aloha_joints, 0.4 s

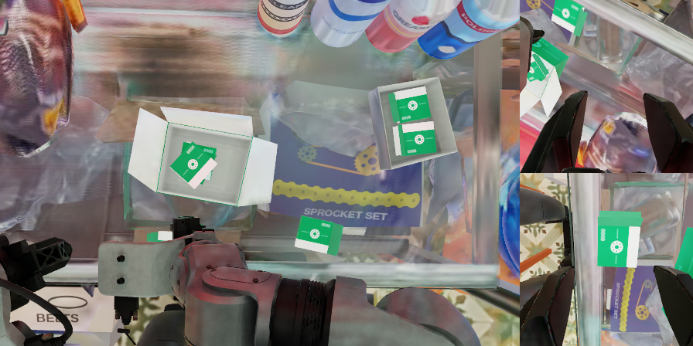R joints -125 -26 87 0 95 64 18, 215 54 55, -3 24 -97, 100 0 -3, 56. L joints -129 100 -103 -11 -22 -44 -83, 220 181 131, 10 -24 -97, -36 90 -26, 43. Camera 301 3 699, 1 -5 -100, 3 -100 5
[-2.256, 1.746, -1.806, -0.189, -0.386, -0.768, -1.448, 0.52, -2.178, -0.461, 1.512, -0.002, 1.656, 1.115, 0.306, 0.68]

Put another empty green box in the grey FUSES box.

[-2.256, 1.746, -1.806, -0.189, -0.387, -0.768, -1.448, 0.52, -2.070, -0.361, 1.560, 0.070, 1.601, 1.049, 0.238, 0.69]
